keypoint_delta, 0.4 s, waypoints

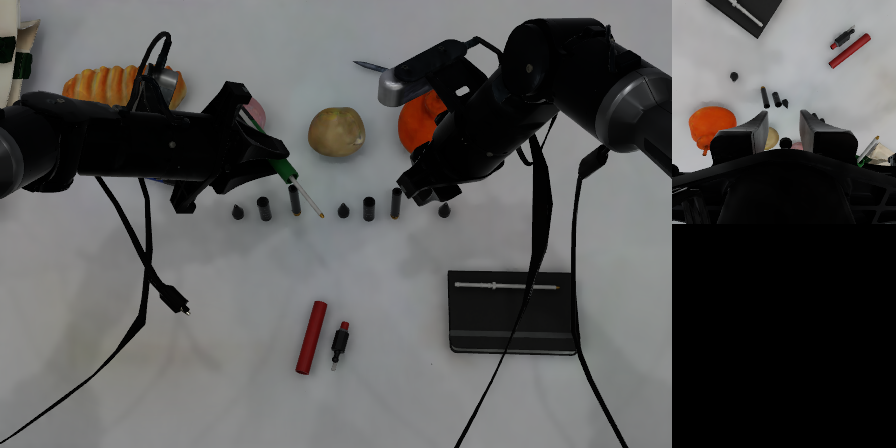R 78 670 370, -31 95 6, -78 -22 -59, 31. L -84 666 400, 74 61 29, -48 77 -41, 14. Camera 841, -2 90 44, 100 3 0

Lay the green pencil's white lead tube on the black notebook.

R512475417456492496442461525 L579496458523479474512499450
